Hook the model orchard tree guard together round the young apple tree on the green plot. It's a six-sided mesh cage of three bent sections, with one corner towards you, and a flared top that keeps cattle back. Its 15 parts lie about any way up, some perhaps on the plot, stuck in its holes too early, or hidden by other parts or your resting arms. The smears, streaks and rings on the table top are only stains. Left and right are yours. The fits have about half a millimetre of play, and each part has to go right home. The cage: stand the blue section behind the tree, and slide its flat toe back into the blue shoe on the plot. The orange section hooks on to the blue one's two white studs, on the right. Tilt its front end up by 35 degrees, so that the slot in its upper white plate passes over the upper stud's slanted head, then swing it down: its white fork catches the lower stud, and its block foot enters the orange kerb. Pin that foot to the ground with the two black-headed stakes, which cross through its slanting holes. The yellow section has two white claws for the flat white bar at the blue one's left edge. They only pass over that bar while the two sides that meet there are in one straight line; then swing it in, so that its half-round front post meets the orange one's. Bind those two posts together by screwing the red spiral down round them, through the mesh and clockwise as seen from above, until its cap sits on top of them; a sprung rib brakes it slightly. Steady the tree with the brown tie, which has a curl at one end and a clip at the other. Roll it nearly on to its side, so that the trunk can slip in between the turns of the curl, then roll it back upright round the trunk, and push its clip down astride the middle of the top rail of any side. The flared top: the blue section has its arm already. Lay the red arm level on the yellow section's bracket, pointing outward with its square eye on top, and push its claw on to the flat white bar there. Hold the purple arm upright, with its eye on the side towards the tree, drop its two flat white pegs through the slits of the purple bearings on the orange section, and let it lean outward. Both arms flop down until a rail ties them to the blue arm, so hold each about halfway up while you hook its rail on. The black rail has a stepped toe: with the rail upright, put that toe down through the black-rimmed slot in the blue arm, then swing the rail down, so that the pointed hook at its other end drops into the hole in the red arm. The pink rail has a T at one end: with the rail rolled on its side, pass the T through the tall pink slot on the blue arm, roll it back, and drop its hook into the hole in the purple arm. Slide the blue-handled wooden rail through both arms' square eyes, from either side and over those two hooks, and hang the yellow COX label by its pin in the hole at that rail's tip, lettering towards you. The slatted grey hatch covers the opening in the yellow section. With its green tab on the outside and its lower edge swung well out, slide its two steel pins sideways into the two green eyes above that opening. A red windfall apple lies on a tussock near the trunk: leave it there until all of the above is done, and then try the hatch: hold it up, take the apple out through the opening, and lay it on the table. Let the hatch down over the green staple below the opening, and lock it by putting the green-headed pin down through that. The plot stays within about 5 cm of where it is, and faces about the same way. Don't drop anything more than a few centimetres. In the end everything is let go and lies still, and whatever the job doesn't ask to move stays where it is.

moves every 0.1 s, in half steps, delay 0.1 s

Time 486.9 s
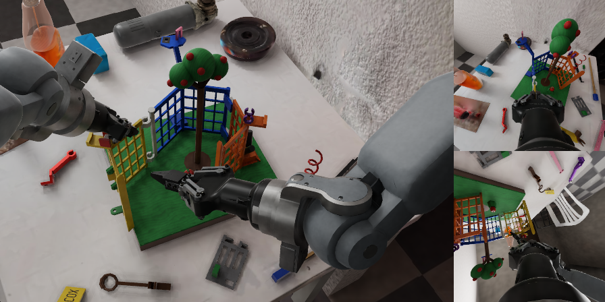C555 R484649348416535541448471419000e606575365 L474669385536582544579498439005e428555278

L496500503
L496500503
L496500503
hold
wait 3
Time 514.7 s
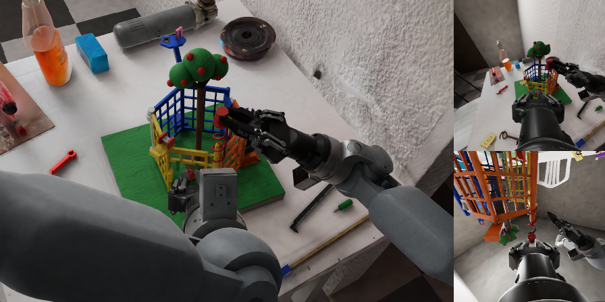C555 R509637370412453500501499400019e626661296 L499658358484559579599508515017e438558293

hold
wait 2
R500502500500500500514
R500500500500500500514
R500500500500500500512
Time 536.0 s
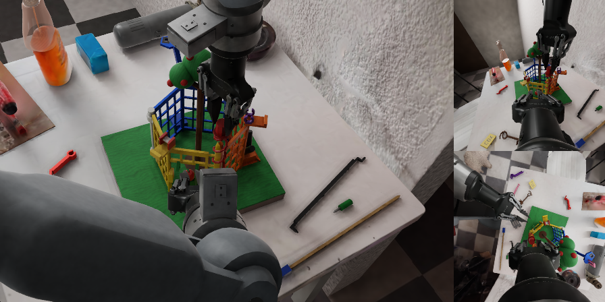C555 R510646370499600499433501574031e593541356 L499658358484559579599508515017e438558293

R503498504
R501498504
R501498504
R501498504502452500500
R501498504502406500500
R504498501500392500500
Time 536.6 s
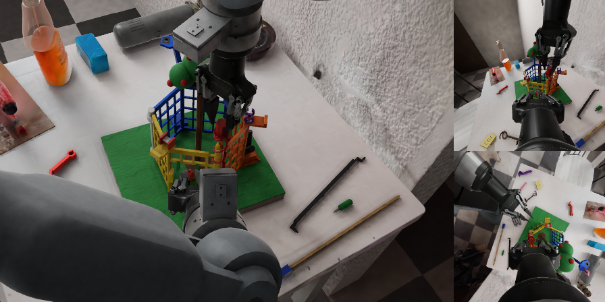C555 R509646370499600499411500546032e593541356 L499658358484559579599508515017e438558293

R504500501500390498500e510520512
R504498501500390498500e513528516
R499500496498390500500
R500500498500438500500
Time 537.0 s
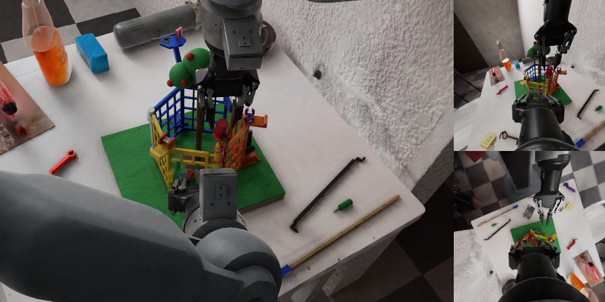C555 R510646370501600500406501466032e594543357 L499658358484559579599508515017e438558293

R499500496500486500500
hold
hold
hold
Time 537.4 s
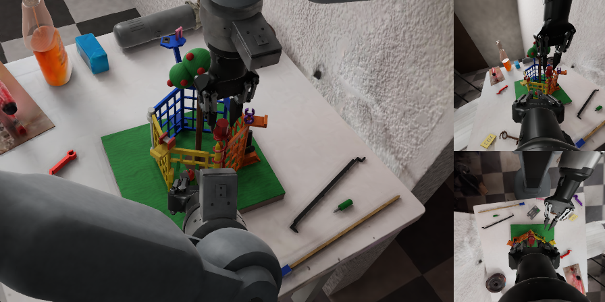C555 R510646370501600499408501460032e594544357 L499658358484559579599508515017e438558293

hold
R500504502
R500508502
R500506502500498500477
R502504502500498500477
R502502502500500500484
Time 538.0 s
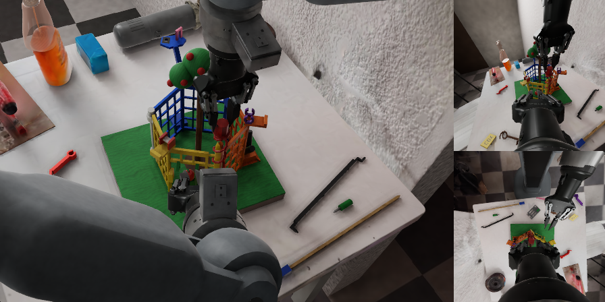C555 R510646370500600500409500459019e594545358 L499658358484559579599508515017e438558293

R502502500498500498491
R502502500498500498491
R502502502500500500491
R502502500500548500490
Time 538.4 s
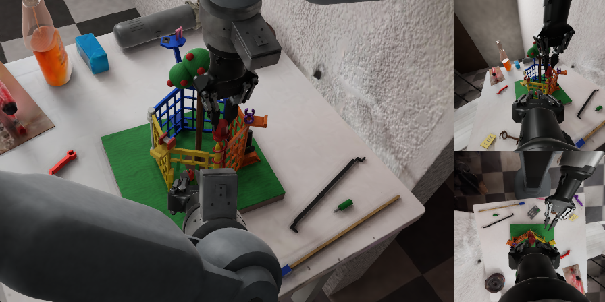C555 R510646370501600499409500459019e594545357 L499658358484559579599508515017e438558293

R502500500500596500490
R503498504500610498490
R502498502500610498490
R502500502500610498490e505512505
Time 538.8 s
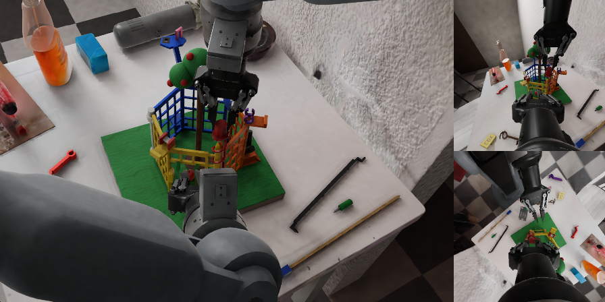C555 R510647370500600499410501544019e594544357 L499658358484559579599508515017e438558293

R500498502502608500490e507514507
R498504500500562502490
R500508500500514500490
R500506500498500500514
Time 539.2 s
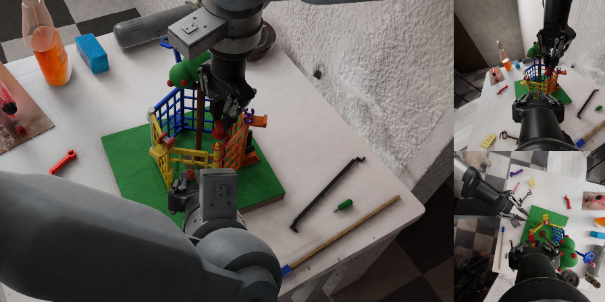C555 R510647371500600499432500574020e594545358 L499658358484559579599508515017e438558293

R500502500500500500514e493488495
R500500500500500500511e495486493
R503498504
hold
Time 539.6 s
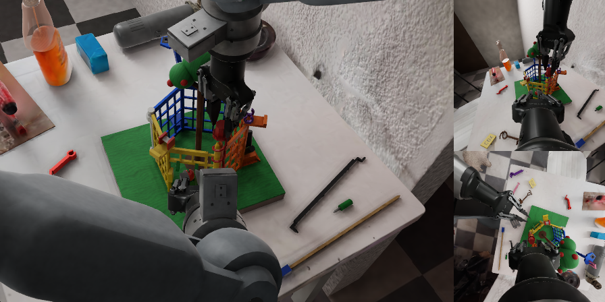C555 R510647370499600499432500574031e594544357 L499658358484559579599508515017e438558293

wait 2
R502500502500452500500
R500500500500406500500
R504500499500392498500
R504500497500390498500
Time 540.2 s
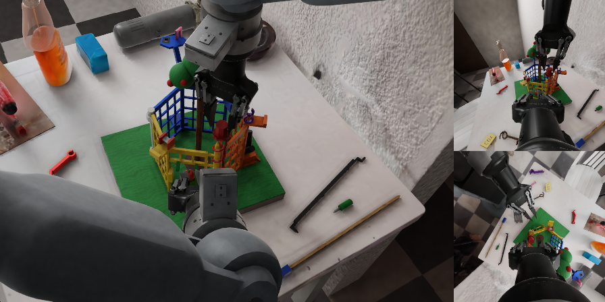C555 R510647370500600499401500517031e594545357 L499658358484559579599508515017e438558293

R502500500500390498500e508522511
R499500496500390500500e513530514
R499504494498438500500
R499502494498486500500
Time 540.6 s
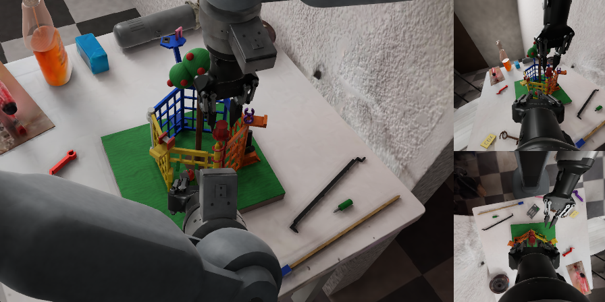C555 R510647370501600500408501460031e594547358 L499658358484559579599508515017e438558293

hold
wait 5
R500498500
R500498500500500500478
R500498500500500500478
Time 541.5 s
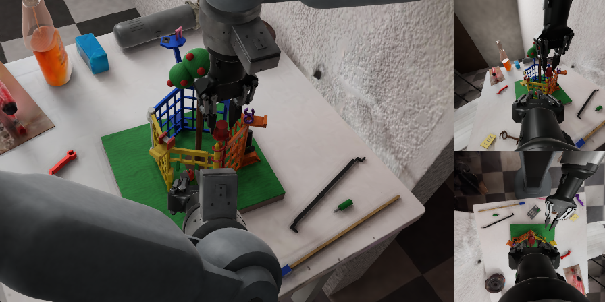C555 R510647370501600499409501460026e595547359 L499658358484559579599508515017e438558293

R500498500500500500484
R500498500500500500490
R500498500500500500490
R500500500500500500490
R500500500500548500490
R500500500500596500490
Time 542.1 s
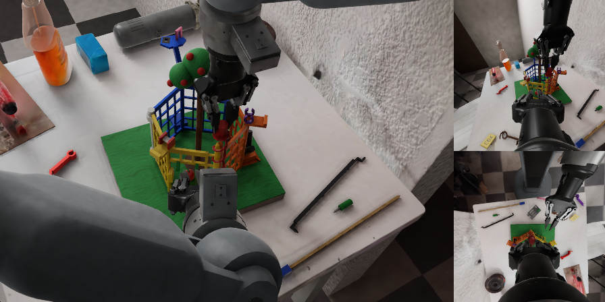C555 R510647370501600499401500483020e594547358 L499658358484559579599508515017e438558293

R501500504502610500490
R501500504502610500490
R502500502500610500490
R500502502500610500490
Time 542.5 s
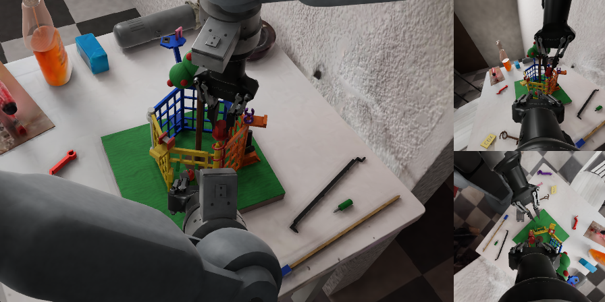C555 R510647370500600499421501562020e594546358 L499658358484559579599508515017e438558293

R501506504500562500490
R500512502500514500490
R500514502
R500512502e488482492
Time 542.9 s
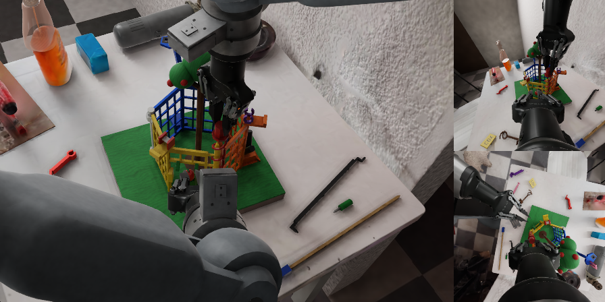C555 R510648370499600499432501574020e594546358 L499658358484559579599508515017e438558293

R500508502502500500514e490480490
R502502502502500500513
R502502500502500500510
hold
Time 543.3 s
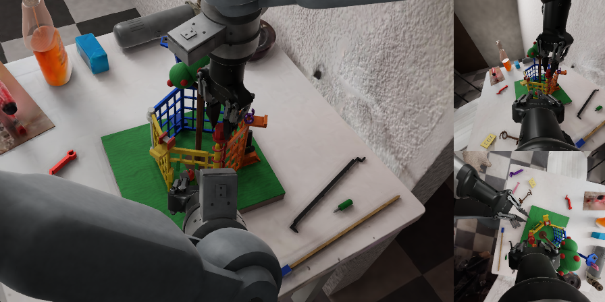C555 R509649370499600499433500574031e593544357 L499658358484559579599508515017e438558293

hold
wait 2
R502502502500452500500
R502502502500404498500
R504500499500390498500
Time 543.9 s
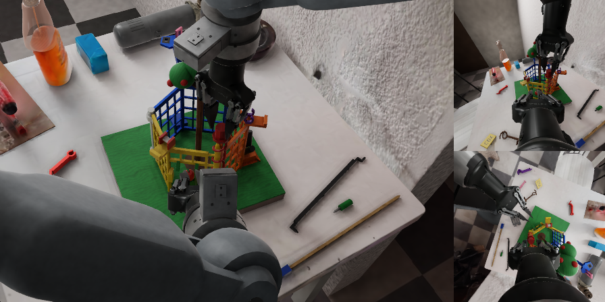C555 R509649370500600499411500546031e593545357 L499658358484559579599508515017e438558293

R502500500500392500500e505516507
R504500499500392498500e512524512
R501502494498392498500
R499502494498438500500
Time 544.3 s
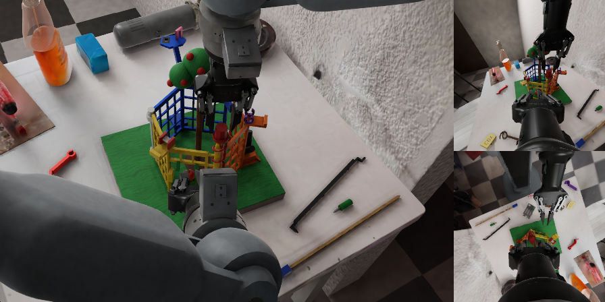C555 R510649370501600500406501466031e594546358 L499658358484559579599508515017e438558293

R499502496498486500500
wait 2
R500500498
R501498496
R499496496498500500477
